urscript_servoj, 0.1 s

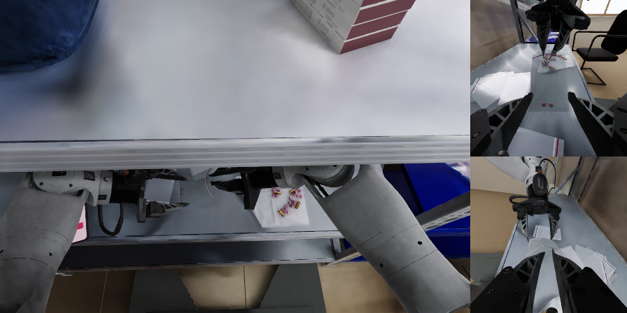R joints -84 -70 64 -84 -14 1 59, 364 32 90, 13 81 -57, 99 -7 12, 19. L joints 81 -76 -93 -55 14 -23 -83, 355 106 42, 10 -89 -45, -99 -11 1, 67. Camera 116 7 668, 47 -4 -88, -3 -100 3
servoj([-1.4621, -1.2203, 1.1136, -1.4591, -0.2439, 0.0122, 1.0309]) # right
rq_move(195) # right
servoj([1.4224, -1.3187, -1.6228, -0.9664, 0.2433, -0.4054, -1.4515]) # left
rq_move(49) # left

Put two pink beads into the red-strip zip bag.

servoj([-1.4629, -1.2124, 1.1188, -1.4675, -0.2378, 0.0132, 1.0384]) # right
rq_move(190) # right
rq_move(90) # left
